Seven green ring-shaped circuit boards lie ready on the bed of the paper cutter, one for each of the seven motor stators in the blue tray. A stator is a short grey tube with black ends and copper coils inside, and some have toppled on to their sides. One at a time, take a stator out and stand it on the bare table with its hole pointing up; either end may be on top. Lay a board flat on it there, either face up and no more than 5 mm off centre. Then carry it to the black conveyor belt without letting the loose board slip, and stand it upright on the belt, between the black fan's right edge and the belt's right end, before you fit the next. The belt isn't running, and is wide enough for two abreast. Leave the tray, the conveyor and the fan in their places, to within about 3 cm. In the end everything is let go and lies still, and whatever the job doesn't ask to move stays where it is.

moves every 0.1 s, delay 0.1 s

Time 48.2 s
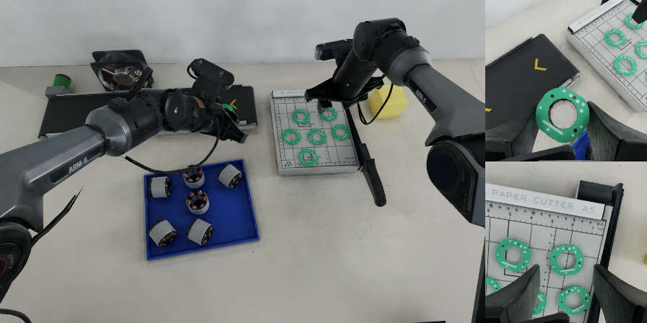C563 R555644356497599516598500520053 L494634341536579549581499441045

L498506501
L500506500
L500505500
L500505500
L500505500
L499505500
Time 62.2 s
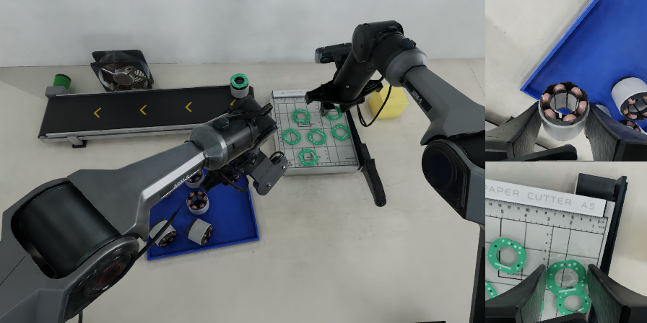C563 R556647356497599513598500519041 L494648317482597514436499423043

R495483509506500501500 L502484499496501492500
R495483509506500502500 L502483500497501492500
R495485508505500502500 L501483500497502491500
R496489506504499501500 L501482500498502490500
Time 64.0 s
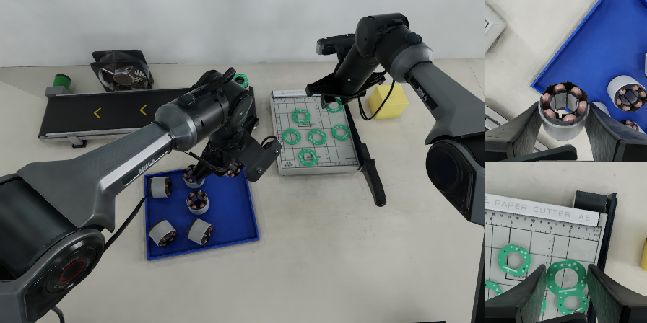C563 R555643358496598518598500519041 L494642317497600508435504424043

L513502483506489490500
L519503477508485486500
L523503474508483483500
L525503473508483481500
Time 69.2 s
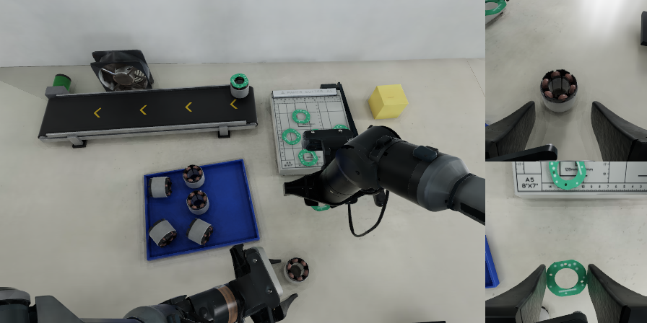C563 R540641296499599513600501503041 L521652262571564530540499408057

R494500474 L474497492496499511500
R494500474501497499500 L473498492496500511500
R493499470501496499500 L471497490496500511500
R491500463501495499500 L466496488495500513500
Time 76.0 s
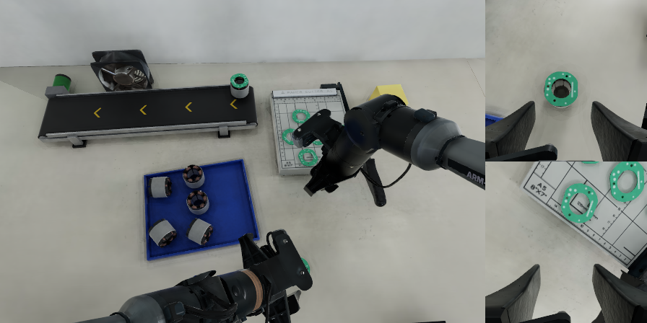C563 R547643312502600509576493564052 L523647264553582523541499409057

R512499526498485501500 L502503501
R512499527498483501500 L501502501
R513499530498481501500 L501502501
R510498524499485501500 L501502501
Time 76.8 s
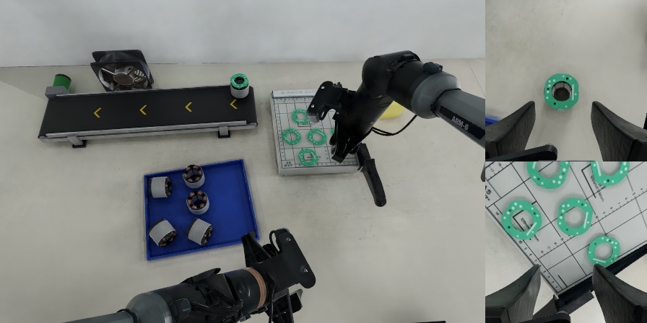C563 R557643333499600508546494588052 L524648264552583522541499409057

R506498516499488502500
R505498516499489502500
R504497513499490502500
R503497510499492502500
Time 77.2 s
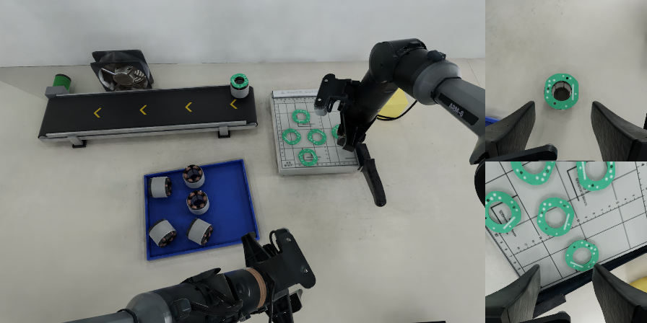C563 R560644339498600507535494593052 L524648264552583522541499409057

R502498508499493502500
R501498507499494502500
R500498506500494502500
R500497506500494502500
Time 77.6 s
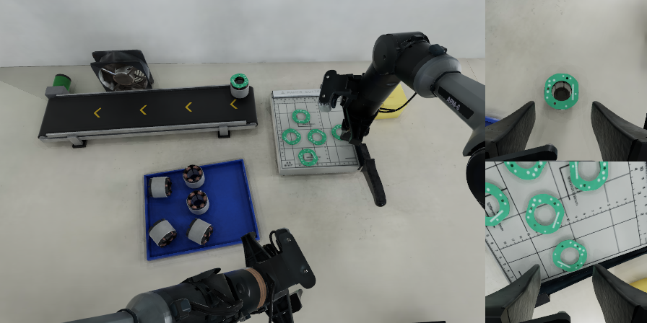C563 R561644342497600506529495596052 L524648264552583522540499409057

R500497506500495502500
R499497504499497502500
R498497501
R497497499
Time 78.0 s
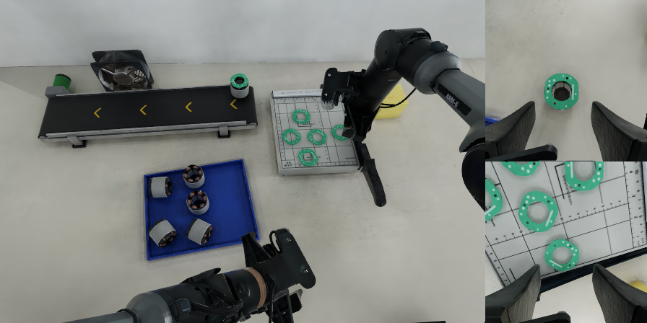C563 R562644344497600506525495597052 L524648264552583522540499409057

R496497498
R497497499
R497497499
R497497499
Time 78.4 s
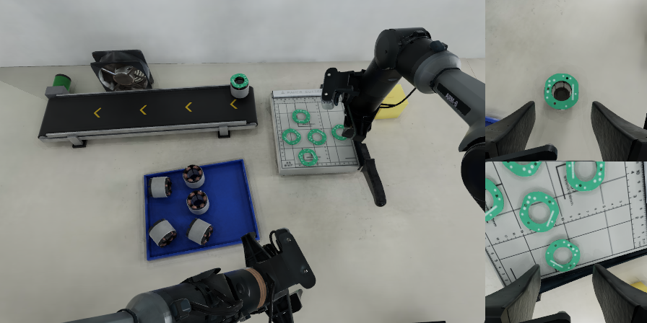C563 R562644344496600505525496597052 L524648264552583522540499409057

R498498500
hold
hold
hold
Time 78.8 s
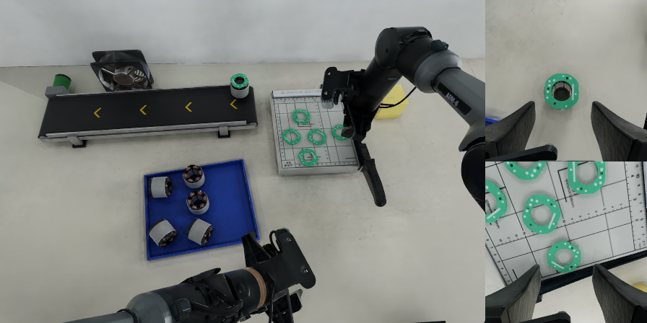C563 R561644344495600505525496597052 L524648264552583522540499409057

hold
L503505502
L507509503
L513518506
L517523508
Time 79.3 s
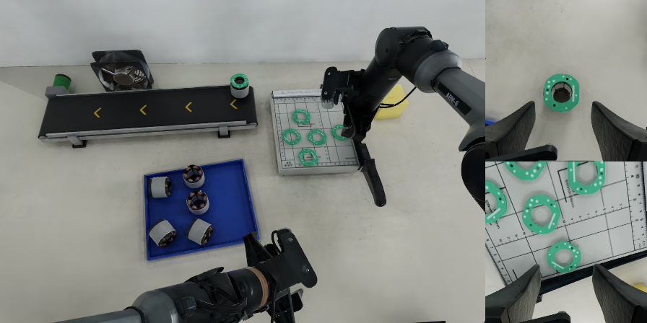C563 R561644344495600505525496597052 L525650265551583522541499409057

L516520508
L513515506
L508507504
L504502503
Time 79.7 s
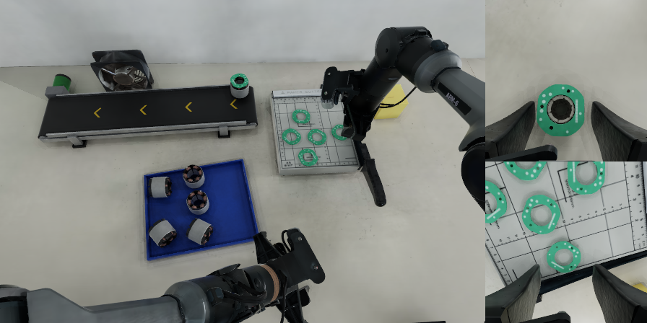C563 R561644344495600505525496597052 L529657267551583522540500408057

L502500502
L502499502
L502499502
L502500502
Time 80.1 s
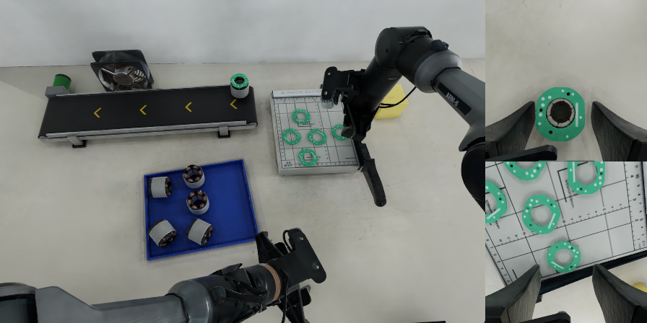C563 R561644344495600505525496597052 L530657267551583522540500408057

hold
hold
L500500500500499500479
L500500500500499500479
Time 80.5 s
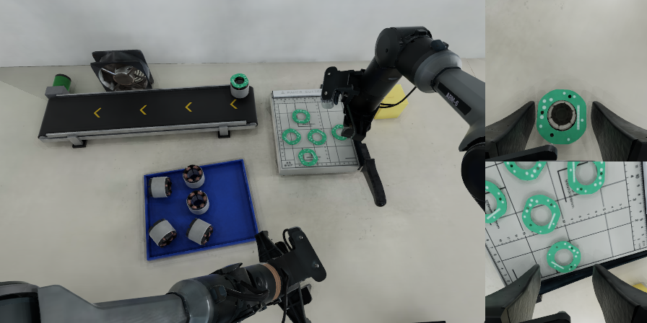C563 R561644344495600505525496597052 L530657267552583522541499409047

L500500500500500500490
L500500499500501500494
L500500499500501500494
L500500499500500500494
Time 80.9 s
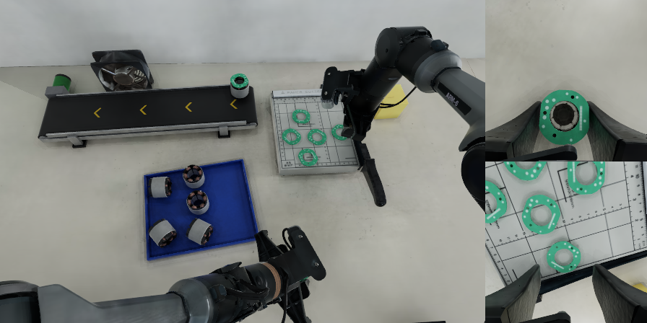C563 R561644344495600505525496597052 L530657268552583522541499409043

L500494499500500500504
L499488500
L499474500
L500459500
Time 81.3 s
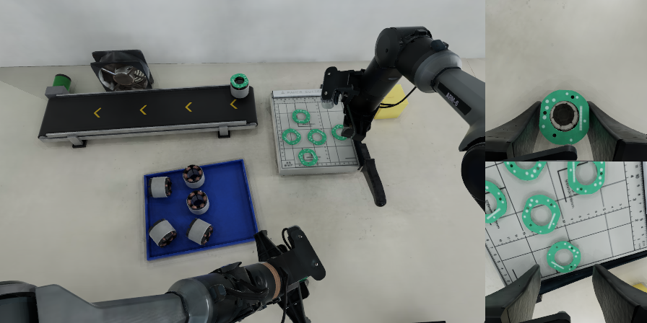C563 R561644344495600505525496597052 L529656267551583522541499409043

L503457501
L504463502
L503477502
L502486501
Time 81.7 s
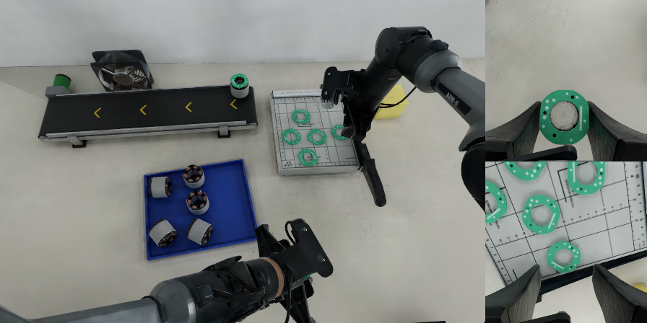C563 R561644344495600505525496597052 L529646267550584522541499409043

L502490501
L503490501
L503489502
L503489502
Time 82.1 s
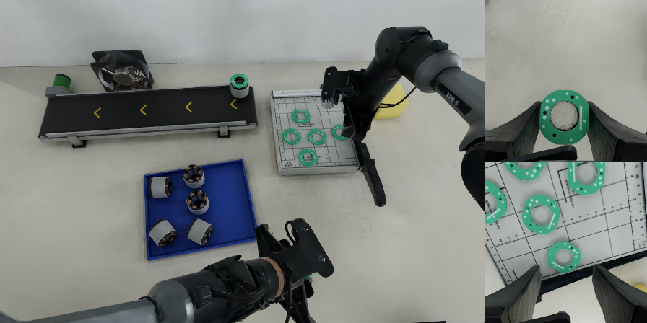C563 R561644344495600505525496597052 L529646267550584522541499409043

L503491501
L503494501
L501498500
hold
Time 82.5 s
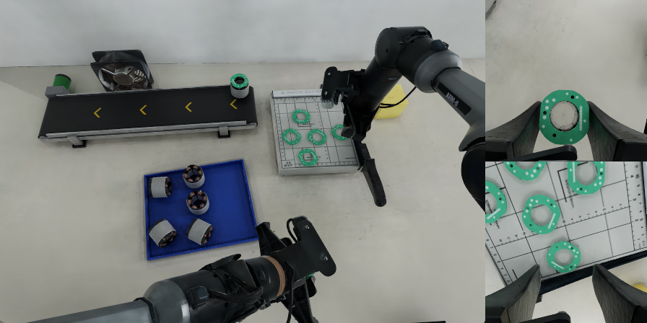C563 R561644344495600505525496597052 L530644268551583522541499409043

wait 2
L497500508500498500500
L493499515500496500500
L488498527500493500500
L484497536500490501500
L483497539500490501500
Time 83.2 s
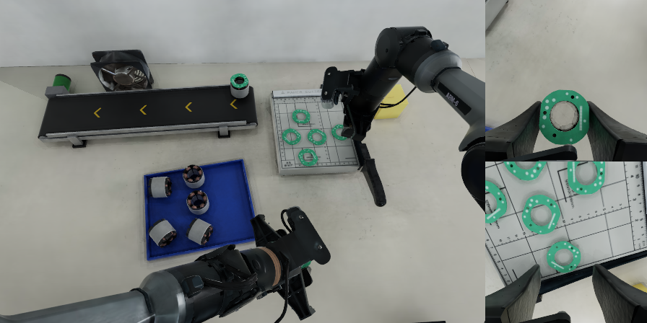C563 R561644344495600505525496597052 L527643274550583526547499411043

L483497540500489500500
L483497541501490500500
L482497541500490501500
L487499530500493501500
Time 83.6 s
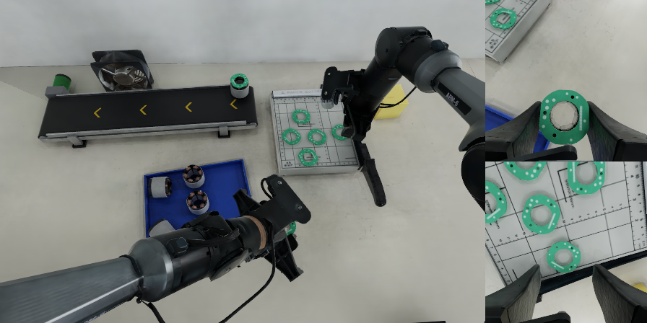C563 R561644344495600505525496597052 L521641286547583532556500417043

L486501529500493501500
L485503532499492501500
L483504537499491502500
L486504530499493502500
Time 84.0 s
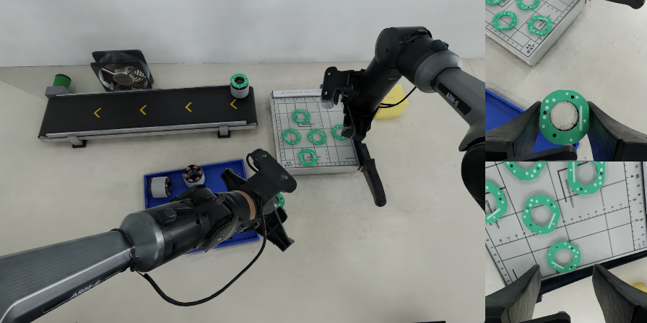C563 R561643344495600505525496597052 L517640297544582536563500423043

L486504530499493501500
L484504533499493501500
L483503537499492501500
L486503529499493501500
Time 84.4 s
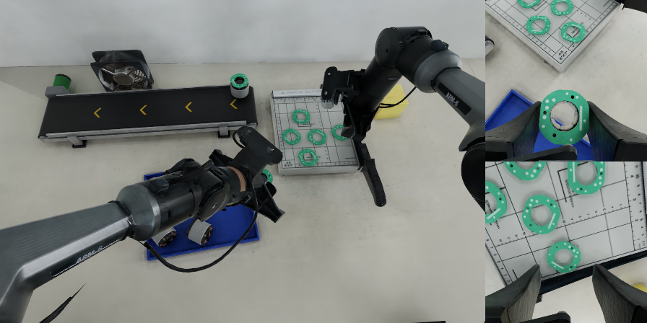C563 R561643344495600505525496597052 L511639310539582540571501430043

L486503529499494501500
L484504533499493501500
L483503537499493502500
L485504530499494501500
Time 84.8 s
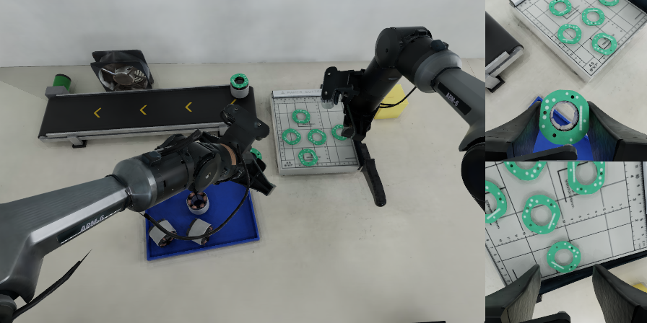C563 R561643344495600505525496597052 L506638321536583544577501436043

L485504529499495501500
L484504532499495501500
L483503537498494501500
L486503529498495501500
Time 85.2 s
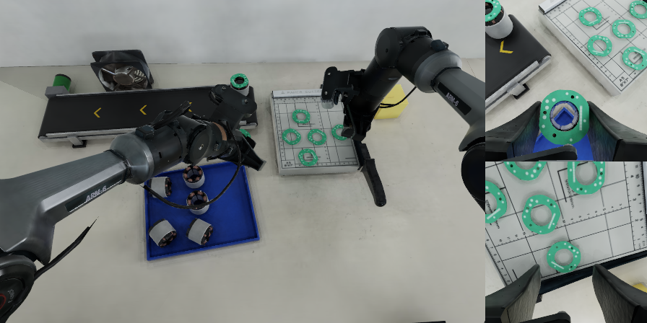C563 R561643344495600505525496597052 L501638330533583546580501440043

L486503529498495500500
L485503532498495500500
L484503537499495500500
L486503529499496500500
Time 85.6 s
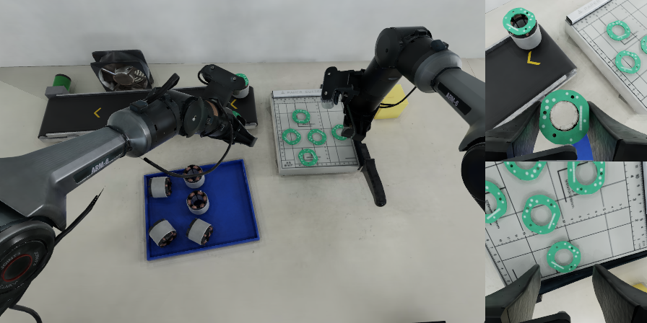C563 R561643344495600505525496597052 L496637341530583547584501445043

L486503529499496500500
L485503531498496500500
L483503536498496500500
L486503528499497500500
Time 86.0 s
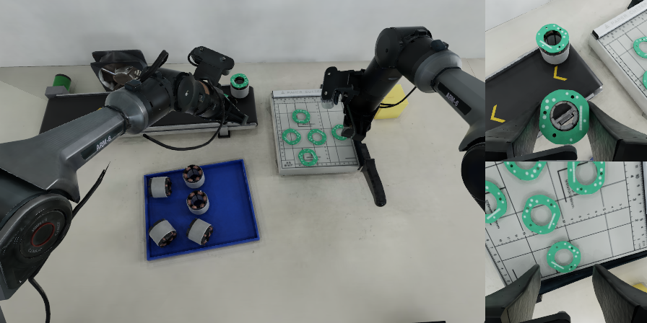C563 R561643344495600505525496597052 L491637353528583548587500450043

L486505528499498500500
L487506532499498499500
L489506531
L491513529498498499500
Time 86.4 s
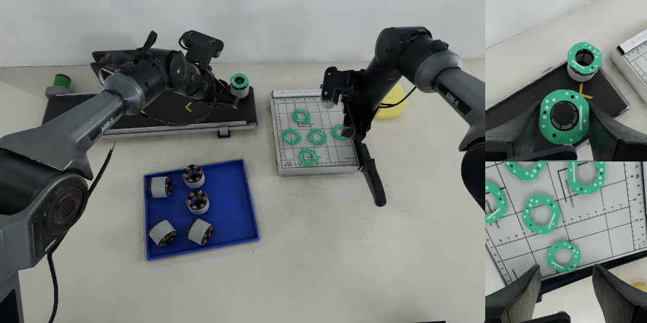C563 R561643344495600505525496597052 L486637364527583550588500452043

L494518527
L499521518
L501521509
L501517503
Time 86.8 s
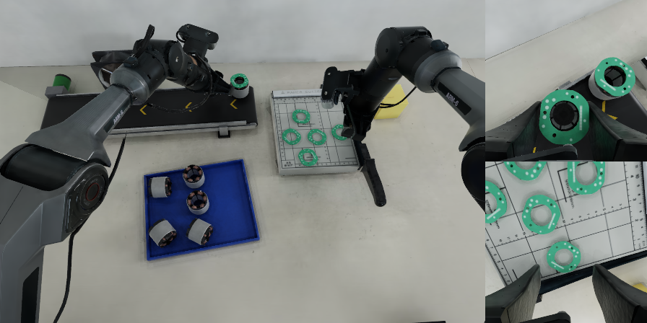C563 R561643344495600505525496597052 L484643371526583549589499454043

L502512501
L501509501
L501507502
L501506502
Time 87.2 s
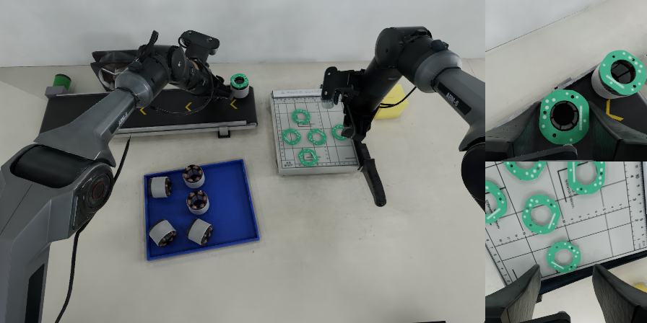C563 R561643344495600505525496597052 L484645371526584548589499454043

L501507501
L500506501
L500506501
L501505501
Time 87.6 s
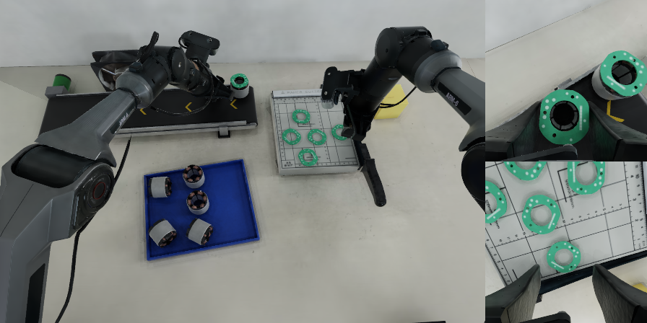C563 R561643344495600505525496597052 L484646371526584548588499453043

L500504501
L500503501500500500514
L500503500500500500512
L500504499500500500506
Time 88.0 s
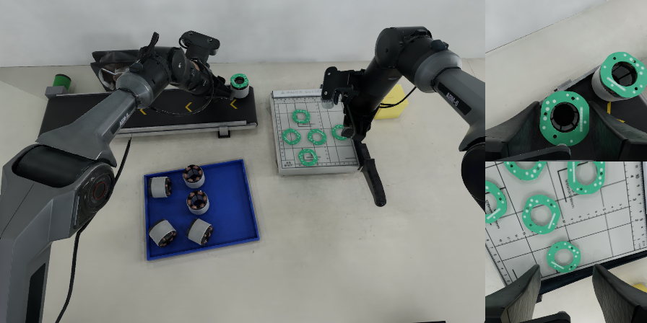C563 R561643344495600505525496597052 L485646372527583549589499453055

L500504498
L499505497
L499505497
L496501492
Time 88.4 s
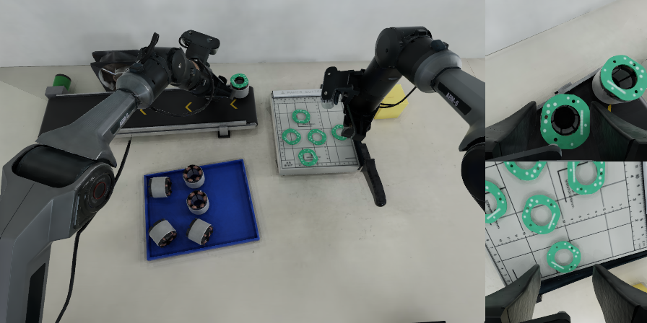C563 R561643344495600505525496597052 L485646372527582550589499453054

L493497487
L488488480
L485478476
L485472472502499500500
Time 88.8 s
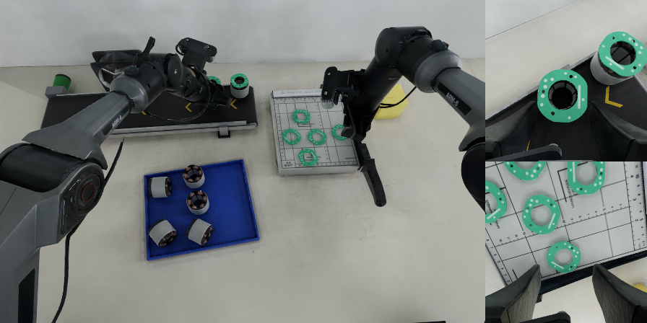C563 R561643344495600505525496597052 L482646366526584547588498453054

L486472469501499500500
L489475470
L493486466498500501500
L496496463497499502500
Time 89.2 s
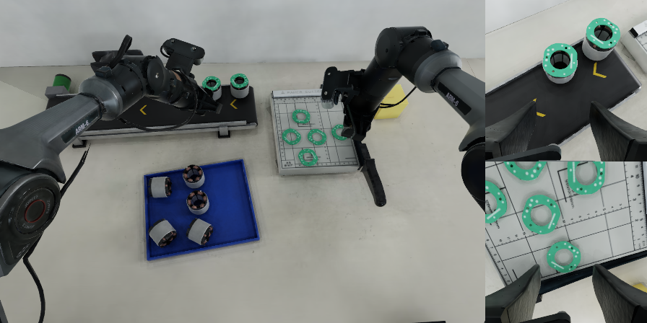C563 R561643344495600505525496597052 L478637354526585547589498454054

L498502459496499502500
L500505457496499502500
L501505457496500502500
L502504458496501502500
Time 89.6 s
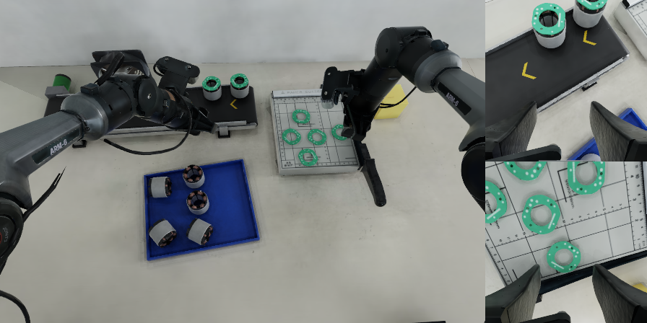C563 R561643344495600505525496597052 L476639340523588542589498455054

L501504458496501503506
L501505457496501503506
L501505457496501503500
L501505458496502503500
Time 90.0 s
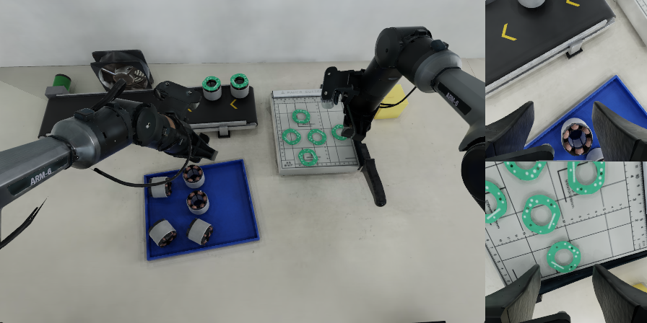C563 R561643344495600505525496597052 L476641327521591537589498454060

L501505458497502503500
L500505458497502503500
L500503472498502502500
L501503476498502502500
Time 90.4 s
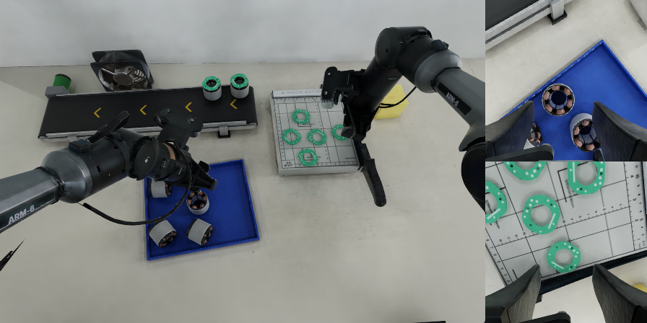C563 R561643344495600505525496597052 L476643313519593532588498453060

L501502478499502502500
L501503476499502502500
L501502479499502501500
L501502483499502501500
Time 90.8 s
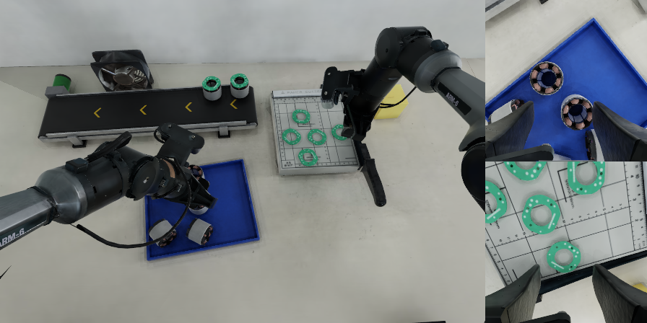C563 R561643344495600505525496597052 L476644304518594529587499451060

L501501487
L501500491
L501500493500501501500
L501500492
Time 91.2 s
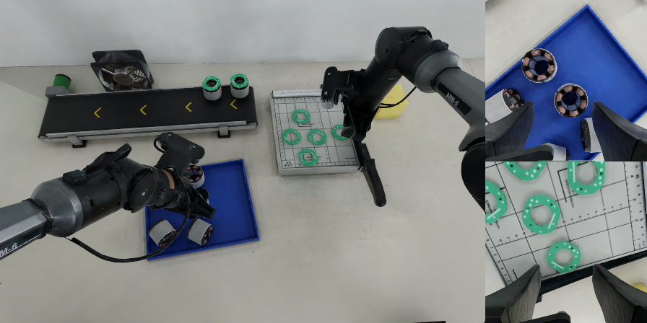C563 R561643344495600505525496597052 L476645301518594528587499450060

L501500491500502501500
L500501490
L501501491
L501500494
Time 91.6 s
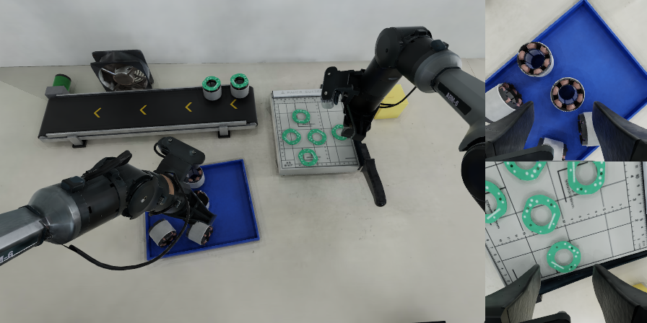C563 R561643344495600505525496597052 L476645298517595527586499449060

L501499497
L501499498
hold
hold
hold
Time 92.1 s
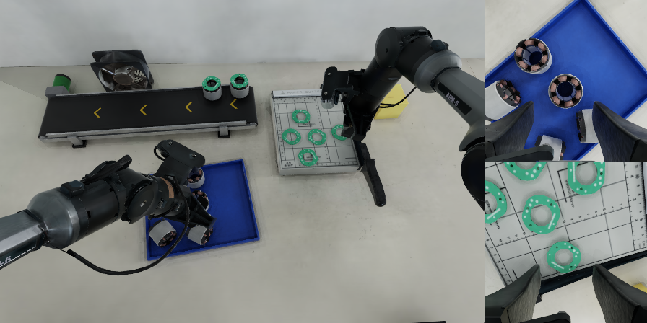C563 R561643344495600505525496597052 L476645298517595527586499449060

hold
hold
hold
hold
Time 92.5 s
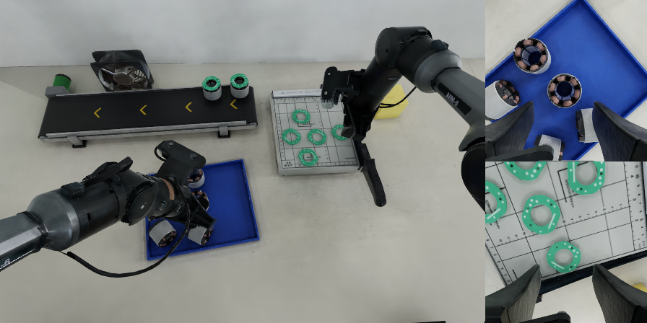C563 R561643344495600505525496597052 L477645298517595527586499448060

hold
L503502503499500500500
L505505505
R500504500500496499500 L505506505
R500509500500493499500 L504507505
R499517500498491499500 L504510506
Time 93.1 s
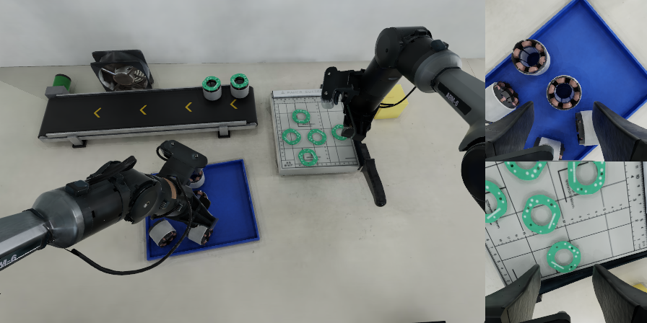C563 R561643344495600505522496597052 L477646298517595527586499448060

R498524499496491499500 L505513507
R498525499495494499500 L506519509
R498520499496496499500 L507524510
R498514500497498499500 L507522509
